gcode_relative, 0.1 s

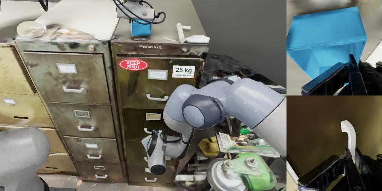R 514 4 871, 90 5 -43, -43 16 -89, 13. L 652 128 1515, 57 14 -81, -12 99 9, 4. Camera -192 37 1828, 74 3 -67, 4 -100 0

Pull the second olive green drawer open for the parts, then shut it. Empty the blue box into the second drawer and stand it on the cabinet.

T1 G91 G1 X-3.9 Y0.0 Z0.0 A0.0 B0.0 C0.0 S0.2
T2 G91 G1 X-0.1 Y-0.1 Z-0.4 A0.0 B0.0 C0.0 S0.1
